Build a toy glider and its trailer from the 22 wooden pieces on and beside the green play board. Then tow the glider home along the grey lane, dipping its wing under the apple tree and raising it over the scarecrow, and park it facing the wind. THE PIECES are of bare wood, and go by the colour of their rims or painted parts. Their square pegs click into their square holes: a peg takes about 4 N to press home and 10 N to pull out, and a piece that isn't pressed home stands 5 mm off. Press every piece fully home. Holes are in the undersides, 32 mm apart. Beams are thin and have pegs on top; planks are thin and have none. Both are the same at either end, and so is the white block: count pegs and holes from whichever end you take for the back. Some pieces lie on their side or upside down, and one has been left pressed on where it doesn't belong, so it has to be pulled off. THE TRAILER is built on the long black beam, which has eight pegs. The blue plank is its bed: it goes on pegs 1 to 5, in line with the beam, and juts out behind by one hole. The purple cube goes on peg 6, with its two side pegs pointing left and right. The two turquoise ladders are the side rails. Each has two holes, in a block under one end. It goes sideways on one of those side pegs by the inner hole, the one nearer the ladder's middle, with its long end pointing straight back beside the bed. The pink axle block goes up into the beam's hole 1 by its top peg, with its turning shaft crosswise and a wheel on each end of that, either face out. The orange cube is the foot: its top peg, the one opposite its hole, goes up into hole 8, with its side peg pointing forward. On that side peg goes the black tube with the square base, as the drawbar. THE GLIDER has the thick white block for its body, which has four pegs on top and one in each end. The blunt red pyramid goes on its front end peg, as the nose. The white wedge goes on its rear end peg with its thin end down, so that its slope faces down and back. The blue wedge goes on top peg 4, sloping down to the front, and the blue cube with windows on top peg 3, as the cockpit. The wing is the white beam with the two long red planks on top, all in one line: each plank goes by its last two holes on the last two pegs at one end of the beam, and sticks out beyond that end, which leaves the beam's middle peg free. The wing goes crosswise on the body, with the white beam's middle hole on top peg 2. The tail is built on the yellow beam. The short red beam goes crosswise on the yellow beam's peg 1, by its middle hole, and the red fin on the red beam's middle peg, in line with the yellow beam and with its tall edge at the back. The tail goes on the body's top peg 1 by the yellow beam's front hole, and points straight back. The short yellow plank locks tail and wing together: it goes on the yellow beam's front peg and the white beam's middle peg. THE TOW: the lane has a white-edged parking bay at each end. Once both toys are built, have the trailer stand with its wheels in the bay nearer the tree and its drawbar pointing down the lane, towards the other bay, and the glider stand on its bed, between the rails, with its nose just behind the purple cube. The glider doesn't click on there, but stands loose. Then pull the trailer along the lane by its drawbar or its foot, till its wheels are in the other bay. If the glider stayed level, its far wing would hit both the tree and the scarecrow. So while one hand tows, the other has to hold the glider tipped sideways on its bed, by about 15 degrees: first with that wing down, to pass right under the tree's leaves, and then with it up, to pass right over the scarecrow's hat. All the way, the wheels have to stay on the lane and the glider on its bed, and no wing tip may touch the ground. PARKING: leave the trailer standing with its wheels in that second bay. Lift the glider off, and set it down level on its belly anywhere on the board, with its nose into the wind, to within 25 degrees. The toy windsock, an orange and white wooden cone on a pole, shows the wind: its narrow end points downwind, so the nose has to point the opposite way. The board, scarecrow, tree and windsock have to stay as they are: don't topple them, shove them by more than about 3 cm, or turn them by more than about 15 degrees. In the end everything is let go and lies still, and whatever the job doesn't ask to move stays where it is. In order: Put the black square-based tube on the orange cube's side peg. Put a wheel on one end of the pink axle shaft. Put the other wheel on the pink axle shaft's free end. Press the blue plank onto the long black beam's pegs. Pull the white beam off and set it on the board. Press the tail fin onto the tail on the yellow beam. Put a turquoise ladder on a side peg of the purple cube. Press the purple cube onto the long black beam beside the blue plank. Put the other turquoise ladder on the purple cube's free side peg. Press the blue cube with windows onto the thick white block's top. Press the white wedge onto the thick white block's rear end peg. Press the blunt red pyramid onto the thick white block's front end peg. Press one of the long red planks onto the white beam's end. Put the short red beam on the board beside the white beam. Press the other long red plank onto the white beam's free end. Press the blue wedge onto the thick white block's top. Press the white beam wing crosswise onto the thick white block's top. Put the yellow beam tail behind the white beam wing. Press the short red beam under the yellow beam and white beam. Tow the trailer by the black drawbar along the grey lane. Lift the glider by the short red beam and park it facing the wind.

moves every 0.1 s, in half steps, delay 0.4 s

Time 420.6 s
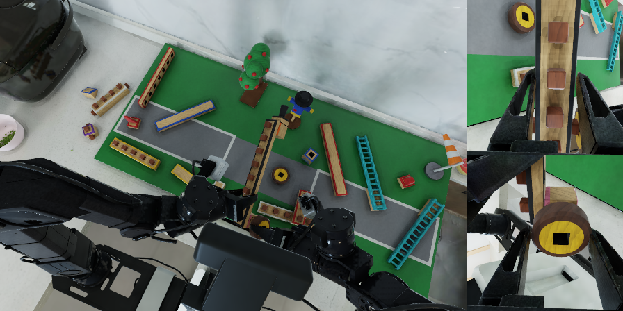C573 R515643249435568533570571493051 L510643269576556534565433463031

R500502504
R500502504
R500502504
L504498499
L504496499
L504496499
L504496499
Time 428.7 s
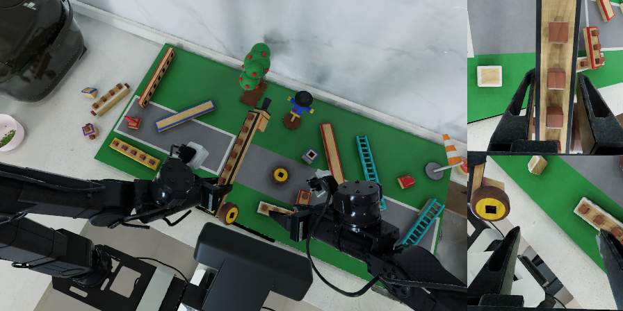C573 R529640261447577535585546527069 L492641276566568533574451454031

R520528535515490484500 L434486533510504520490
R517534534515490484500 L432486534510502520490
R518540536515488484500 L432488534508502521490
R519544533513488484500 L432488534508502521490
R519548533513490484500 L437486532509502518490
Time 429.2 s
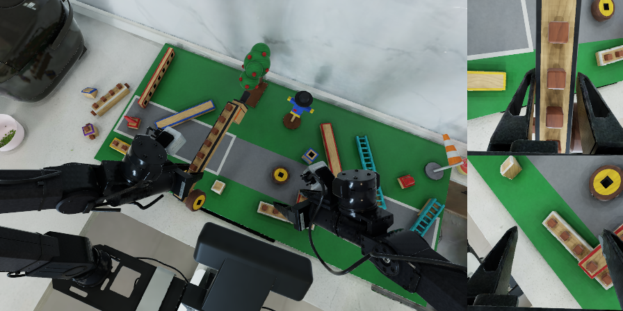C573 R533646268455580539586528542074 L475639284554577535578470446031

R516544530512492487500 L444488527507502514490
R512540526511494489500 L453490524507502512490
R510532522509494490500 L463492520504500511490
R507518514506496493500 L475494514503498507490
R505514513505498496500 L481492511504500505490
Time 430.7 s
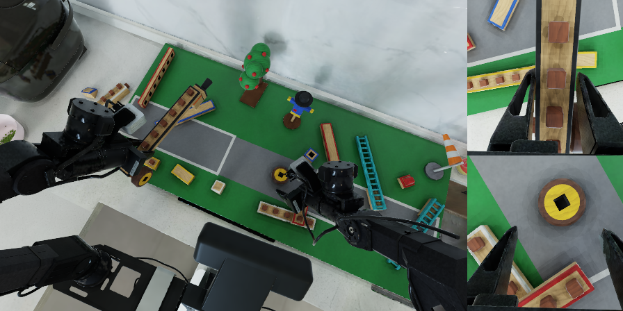C573 R538668280466582546582502558074 L450636295533585541578500438031

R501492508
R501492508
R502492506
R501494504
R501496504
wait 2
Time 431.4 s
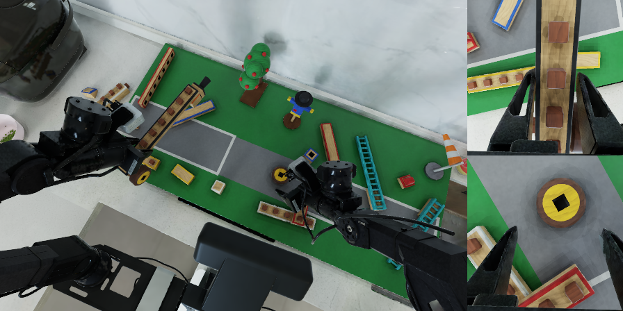C573 R539668280466582546582501558074 L449635296533585542579500438031

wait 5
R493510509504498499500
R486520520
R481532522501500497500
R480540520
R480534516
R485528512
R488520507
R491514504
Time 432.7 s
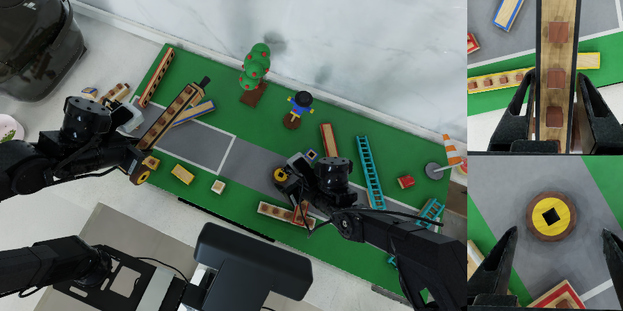C573 R537671285468581549582498558074 L449635296533585542579500438031

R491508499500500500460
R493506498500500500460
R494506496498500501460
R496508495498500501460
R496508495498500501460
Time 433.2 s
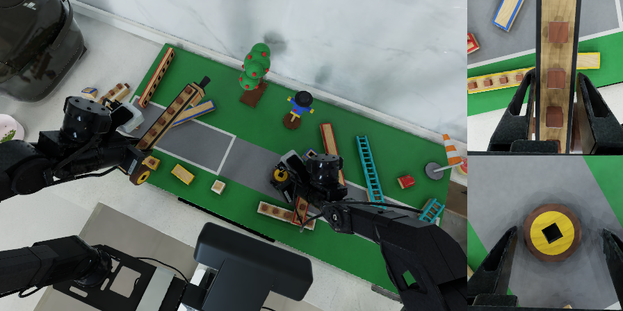C573 R536675288468581550582497558060 L449635296533585542579500438031

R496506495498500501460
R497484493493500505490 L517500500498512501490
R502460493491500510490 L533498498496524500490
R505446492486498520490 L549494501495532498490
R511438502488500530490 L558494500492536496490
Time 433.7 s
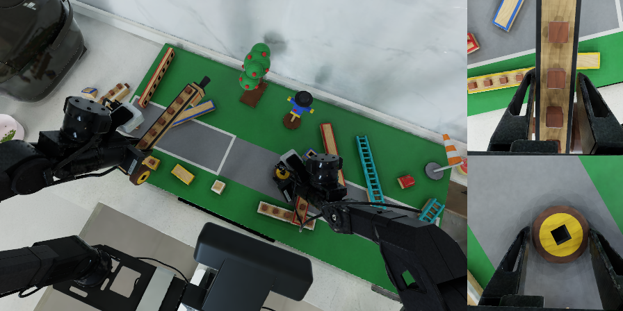C573 R535675288468580550582497557051 L449635296533585542579500438031

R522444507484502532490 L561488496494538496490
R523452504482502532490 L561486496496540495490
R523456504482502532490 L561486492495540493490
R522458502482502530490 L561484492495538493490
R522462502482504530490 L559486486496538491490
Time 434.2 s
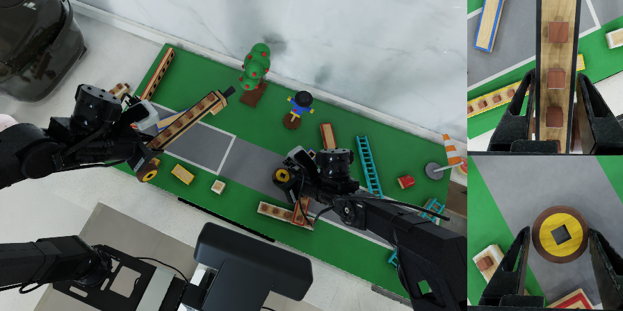C573 R535665284448578534577526558051 L461633295545585526556495417031

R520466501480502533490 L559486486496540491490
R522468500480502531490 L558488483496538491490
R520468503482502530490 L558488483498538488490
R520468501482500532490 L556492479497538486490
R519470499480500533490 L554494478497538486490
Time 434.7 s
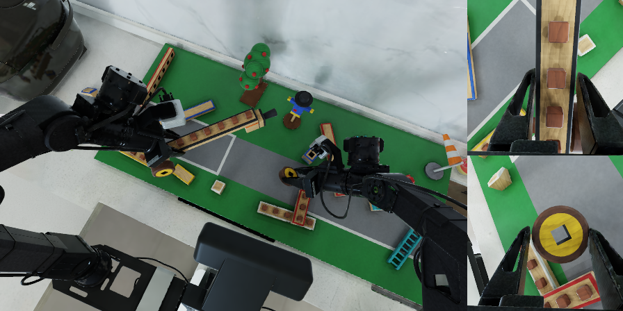C573 R538655282426564521565558549051 L475629293557582506524490403031

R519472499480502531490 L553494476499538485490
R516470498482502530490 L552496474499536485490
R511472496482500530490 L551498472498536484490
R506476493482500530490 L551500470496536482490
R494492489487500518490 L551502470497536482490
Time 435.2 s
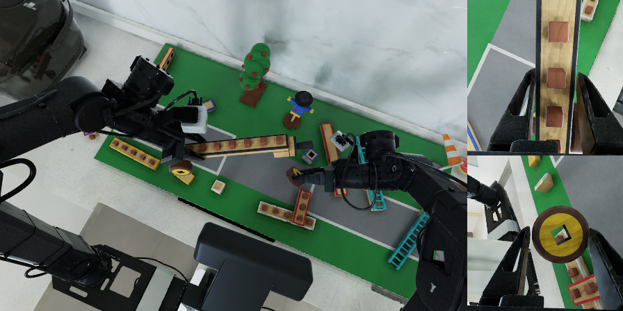C573 R540648281411545511545581537051 L487627289565575487492489401031

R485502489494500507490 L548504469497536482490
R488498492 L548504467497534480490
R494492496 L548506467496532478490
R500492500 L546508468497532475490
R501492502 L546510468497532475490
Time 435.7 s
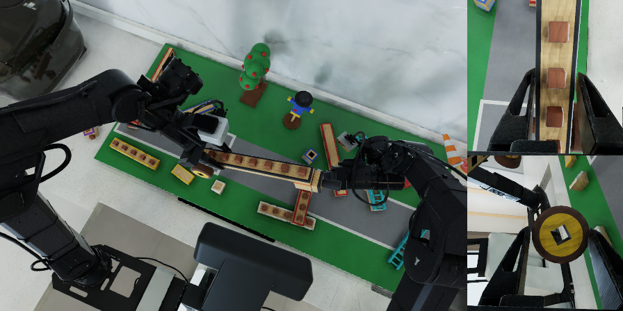C573 R540646278404528505528593525051 L500626282570562463457494410031

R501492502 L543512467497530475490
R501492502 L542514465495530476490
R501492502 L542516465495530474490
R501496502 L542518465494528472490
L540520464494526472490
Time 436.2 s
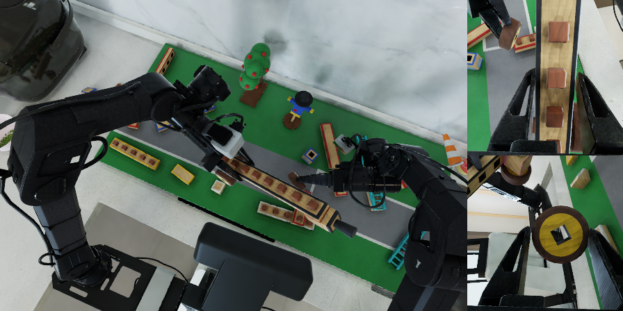C573 R539645278404527505528593525051 L510627276570547446436505423031

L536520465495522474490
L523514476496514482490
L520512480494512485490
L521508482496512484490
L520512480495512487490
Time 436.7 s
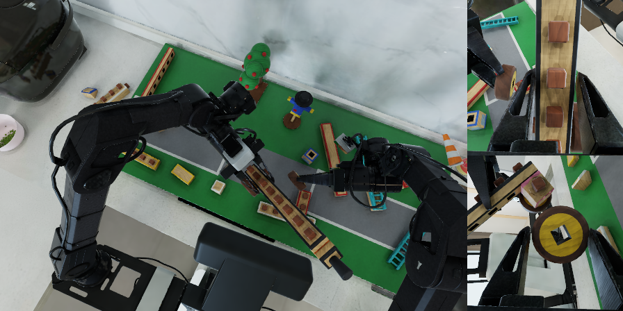C573 R539645278404527506528593526051 L519630269565528429424522439031

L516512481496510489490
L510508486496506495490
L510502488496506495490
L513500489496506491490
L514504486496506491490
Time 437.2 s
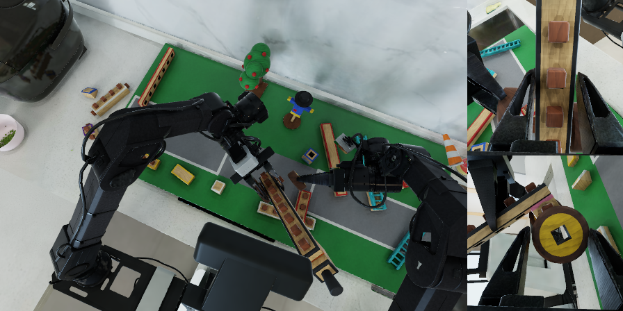C573 R539645278404527506528593526051 L524633266562518424423531445031

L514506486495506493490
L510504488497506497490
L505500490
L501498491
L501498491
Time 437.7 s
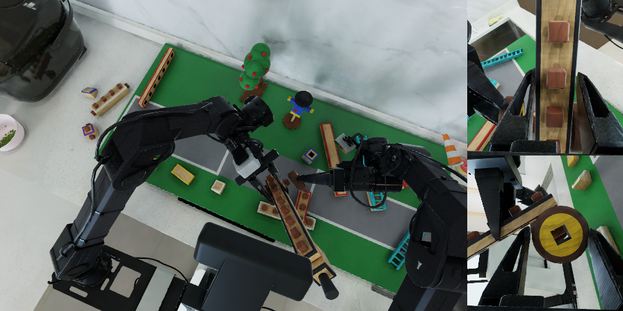C573 R539645278404527506528593526051 L526634265561513422424536446031

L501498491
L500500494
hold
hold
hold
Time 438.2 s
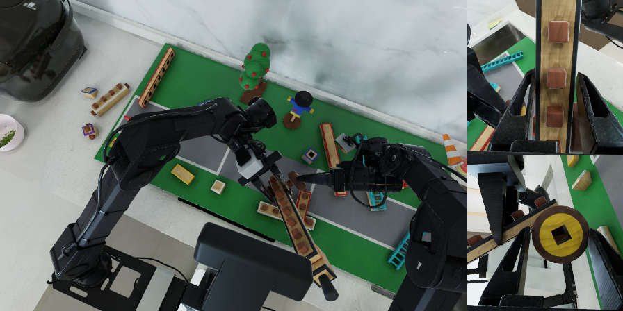C573 R539645278404527506528593526051 L527634264560512421423536447031

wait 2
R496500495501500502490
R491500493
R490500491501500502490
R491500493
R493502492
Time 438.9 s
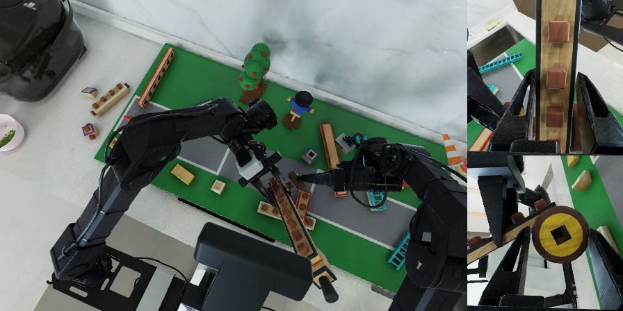C573 R539645278404527506527592526051 L527634264560512421423536448031

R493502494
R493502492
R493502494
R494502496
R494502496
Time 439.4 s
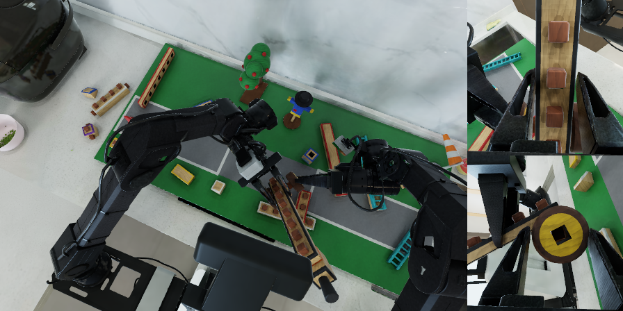C573 R538645277404526507527593527051 L527634264559512420422535448031

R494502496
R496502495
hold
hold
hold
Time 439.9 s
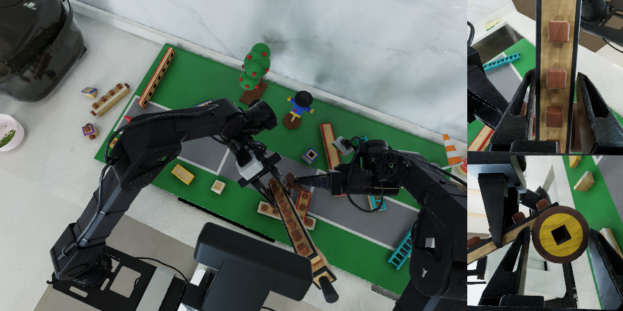C573 R537645276404526507527593527051 L527634264559512420423535448031

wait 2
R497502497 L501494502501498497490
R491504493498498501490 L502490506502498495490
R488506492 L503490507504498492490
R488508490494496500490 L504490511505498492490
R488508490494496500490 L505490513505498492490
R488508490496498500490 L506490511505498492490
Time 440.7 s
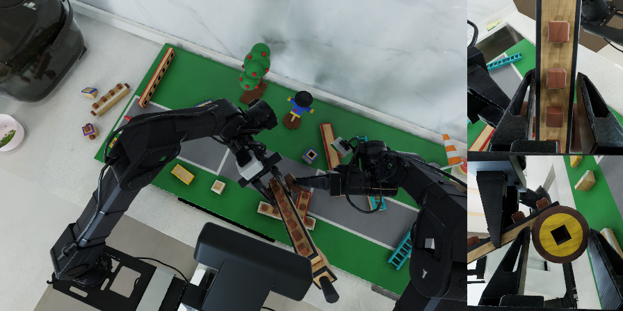C573 R537645276404525507526592528051 L527634264560512421423535447031

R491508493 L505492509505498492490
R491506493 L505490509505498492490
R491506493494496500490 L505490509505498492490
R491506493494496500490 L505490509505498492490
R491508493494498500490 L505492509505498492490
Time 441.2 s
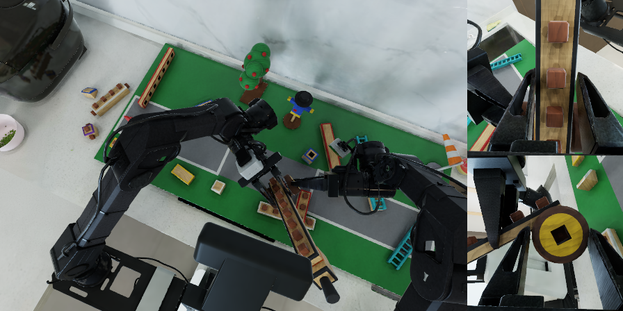C573 R536645275404526507526592528051 L527633264559512420423536448031

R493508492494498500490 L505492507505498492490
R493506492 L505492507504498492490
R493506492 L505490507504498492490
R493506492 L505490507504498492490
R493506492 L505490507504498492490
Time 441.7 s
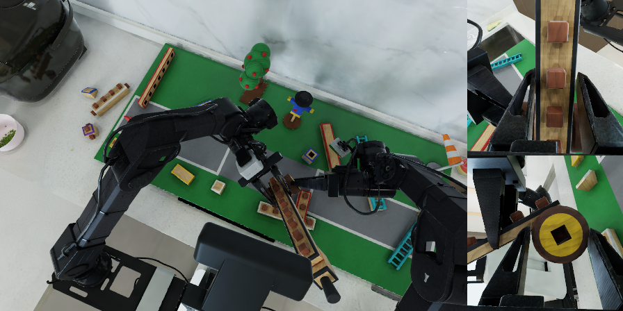C573 R536645276404526507527592528051 L527633264560512421423536448031

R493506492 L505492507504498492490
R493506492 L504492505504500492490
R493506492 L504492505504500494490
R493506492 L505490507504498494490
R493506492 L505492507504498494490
